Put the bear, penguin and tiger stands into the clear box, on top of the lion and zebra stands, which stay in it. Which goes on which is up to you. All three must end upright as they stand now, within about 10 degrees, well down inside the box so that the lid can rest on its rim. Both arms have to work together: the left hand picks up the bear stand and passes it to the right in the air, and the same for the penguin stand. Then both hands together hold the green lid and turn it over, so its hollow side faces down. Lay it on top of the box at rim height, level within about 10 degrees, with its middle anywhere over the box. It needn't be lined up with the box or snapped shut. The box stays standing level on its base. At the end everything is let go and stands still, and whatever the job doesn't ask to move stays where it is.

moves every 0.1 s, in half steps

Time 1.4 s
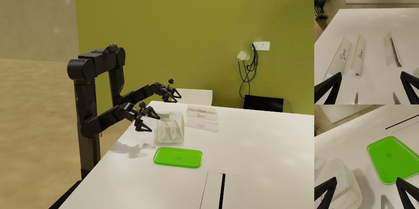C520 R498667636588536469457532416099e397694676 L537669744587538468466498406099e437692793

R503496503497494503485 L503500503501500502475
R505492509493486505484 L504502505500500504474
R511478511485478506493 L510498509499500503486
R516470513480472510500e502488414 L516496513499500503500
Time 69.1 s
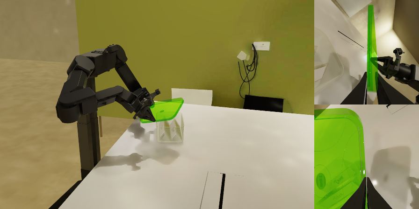C520 R497657625579561494457547423001e396619592 L494651667540498409449416480013e485674782

R485494501515504467500 L481464494516510462490
R485494501516504468500 L478464493516510462490
R488496502516504468500 L478468493516512464490
R492496501514502469500e454536513 L481470494516510462490e549448488
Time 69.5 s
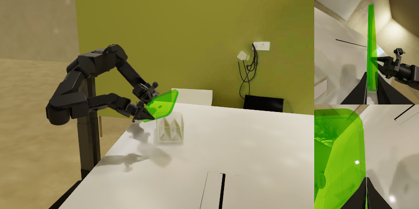C520 R496654625592538496470565430001e385623593 L493644666536498407428436473013e496664779

R494498500514502469500e459542515 L482472496516510462490e544448488
R498496501517506466500 L482474496515510465490
R501498504516504468500 L484472497514508463490
R504490505513502467500 L483470496513508461490
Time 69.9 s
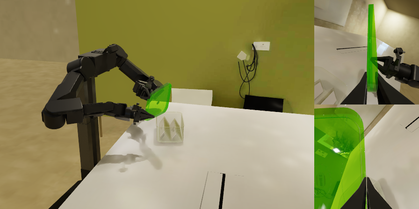C520 R497650625599513496487577437001e380630596 L491638664533498406413460470013e504653776

R501492504515504467500 L482474496516510462490
R504492505515504467500e490562525 L482476496516510462490
R505490507513502465500e496568529 L482476498516508462490
R506488504515504465500 L480478497516508462490
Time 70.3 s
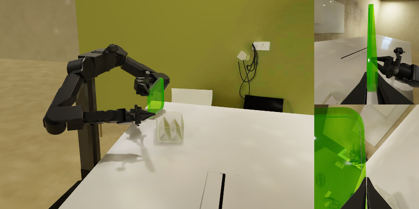C520 R498646625599487493507583444001e379640600 L490632663530499405405488470013e512639772

R506486504513502465500 L480476497514510463490
R507480502513502465500 L482478496514508463490
R505482502513504465500 L482478498513508461490
R506478500512504463500 L484480497513508461490e516430486
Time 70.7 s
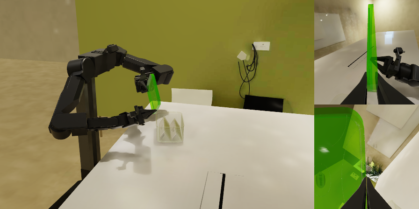C520 R499641625591461489529582451001e382651605 L489626663526499404405517474013e517623768

R507478502512504463500 L485480495514508463490e512432487
R508478499511504466500 L487482494514506463490
R510472498510504464500 L487476494512506459490
R511460494507504461500e543552541 L486474492511506460490
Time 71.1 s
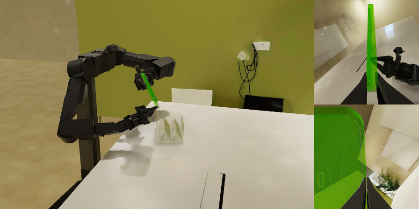C520 R500635625578439483549575456001e389662613 L487621662523500403412544479013e519609766

R511462494508504463500e548550544 L488476492511506462490
R508462493509506462500 L486478492511508462490
R508458493507506461500 L486476490511508460490
R509456490508506463500 L488478490511506460490e493438488
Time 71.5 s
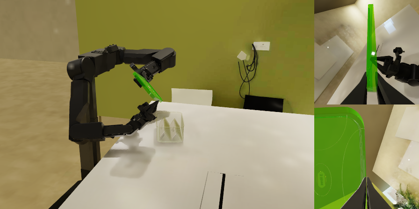C520 R501627625557421477567561458001e399670620 L485615661520500402427567485013e518594764

R509458490506504464500 L489480489509506460490e491442488
R507466491504504471500 L493486492508504469490
R508472493504504477500 L493490492507504474490
R502482495501502487530 L492498495504504483490
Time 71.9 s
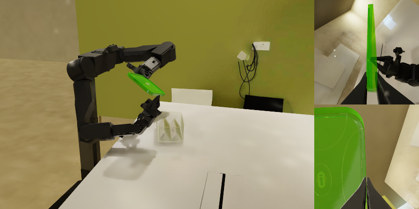C520 R502621624540413473577548458005e409673625 L484611660517499402442580489013e517585763

R503492497500502496530 L494506496504502494490
R499498498498500501521 L495506498
R496494508497498499505 L502506499
R495492508e500504504 L502506499
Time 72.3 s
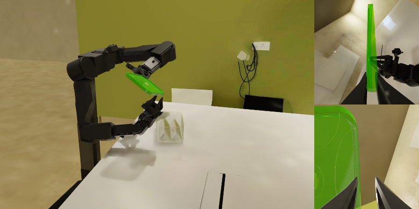C520 R503621622540413472576549457029e410673625 L483611660516499401443581490013e517584762

R495492508 L502506499
R495496508 L502506499
R488516513 L502508499
R479534518 L502508499
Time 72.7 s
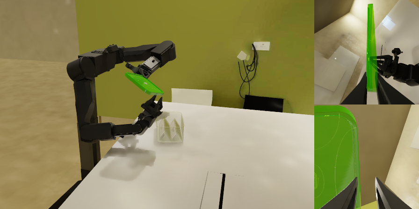C520 R501621622538412472577547457029e409673626 L482611660515500401443582491013e517584762

R466540496 L506508498
R459540475 L516500496
R461530465 L518494496498494501490
R466528438498504507500 L511496502497494497490
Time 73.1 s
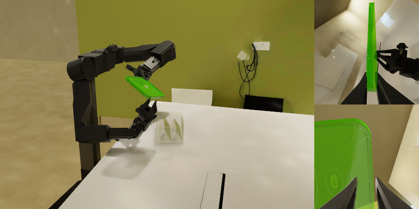C520 R493625621536410474581544460030e403674625 L484613660518502402443582492013e517584762

R462522427500506506500 L504504509498492494490
R468524426500508511500e457482476 L500512511502492495490
R474526437500506511500 L494528517505488492490
R478526442501506508500 L493536526507482485490e502528482
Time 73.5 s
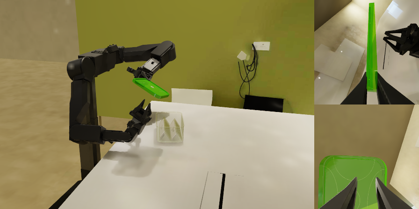C520 R487626612536410474581544461030e397671621 L488616663531502405453587486013e516585760

R488524457499506509500 L488556532512482487490e504544483
R497524469500508511500 L492558535509480490490
R501522480501506508500 L492566535513478489490
R501520480501504508500 L488558530511478489490e505574492
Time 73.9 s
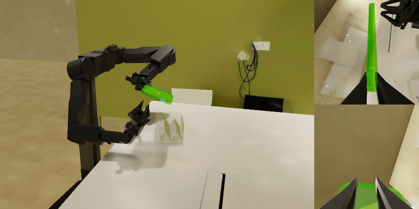C520 R486626610536410474580544460030e396670620 L490627670550503413469594486013e517592756

R501520480501504508500 L490558531511478489490e508594505
R501520480501506508500 L498558535508476493490
R501516485500504506500 L507548536508474486490
R500508489 L506550534510474486490e496632546
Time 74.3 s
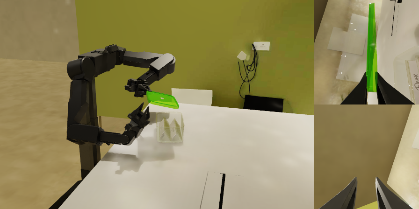C520 R486628608538411473578546459030e395670620 L490636677565501424485598489013e517609757

R500502494 L502560529510474488490e479708587
L518568547504466499490
L530558551508464493490
L528542541506466487490e433638568
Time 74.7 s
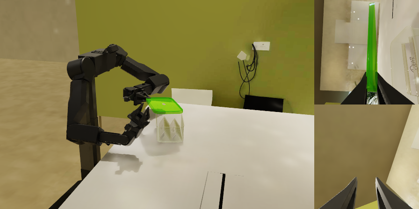C520 R486628607539412473578547458030e395669619 L491648683578497438499600494013e509644770

L522554537504472492490
L516568530507480497490
L517552523507484491490e458556537
L516536520504486494490e456554538
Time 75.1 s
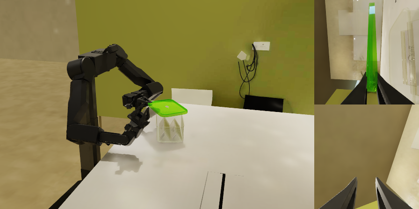C520 R486628607539412473578547458030e395669619 L492657687585494448505600497013e501659776

L510546520504490505490
L511528513
L515520511e466534534
L511518511e456542536
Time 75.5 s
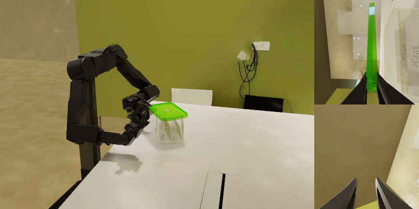C520 R486628607539412473578547458030e395669619 L493662687585494448505600497013e495666779

L507530519500492506490
L509522512
L512514510e465528526
L511514511e456536531
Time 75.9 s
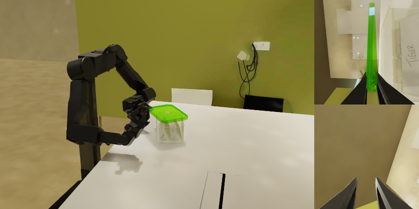C520 R486628607539412473578547458030e395669619 L493665687586494449505600497013e489671782

L506522517501494504490
L505506509
L509498507
L509496507
L509496507
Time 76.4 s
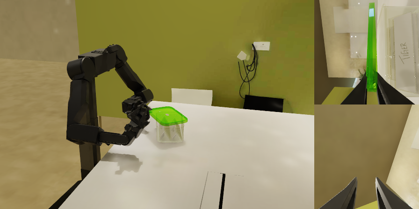C520 R486628607539412473578547458030e395669619 L492667688586496450504600498013e485674784

L509496507
L507498506
L504500505
L503500503
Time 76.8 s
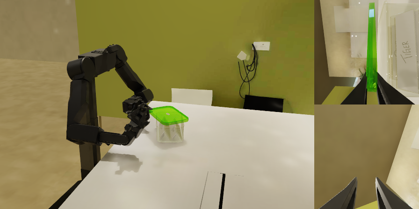C520 R486628607539412473578547458030e395669619 L493667689587495450505600498013e485674785

hold
hold
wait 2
L500512500
L500522500501498497490
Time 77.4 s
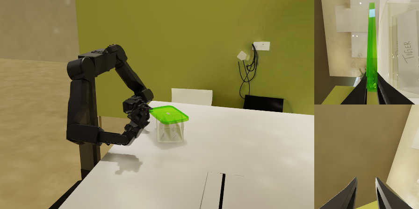C520 R486628607539412473578547458030e395669619 L494667689587493451506600497013e485674785

L501536502505496496490e463526510
L496544501e454532513
L495538504503496507490
L496512495
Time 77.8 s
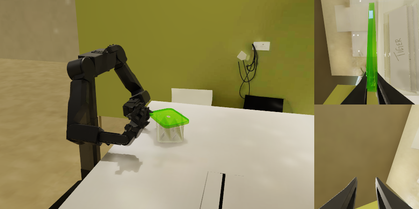C520 R486628607539412473578547458030e395669619 L494672690587493452508600499013e480678787

L498502494500500500525
L496502495500500500525
L495502493501500502520
L495502493
